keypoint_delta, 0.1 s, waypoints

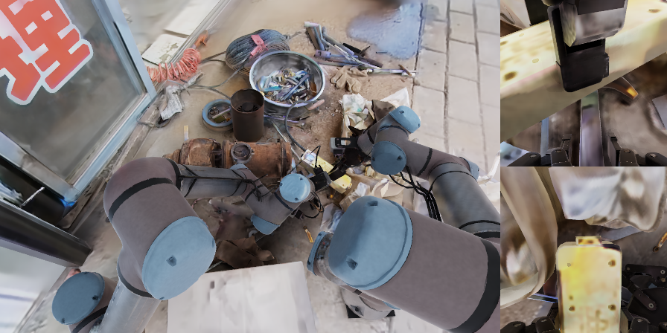R 260 812 465, -44 90 0, -53 -26 -81, 63. L 208 903 441, 33 86 39, 39 25 -89, 42. Camera 924, -1 85 52, 100 2 0

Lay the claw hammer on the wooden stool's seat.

R501500501476490466519509530 L501502501484490536515510465
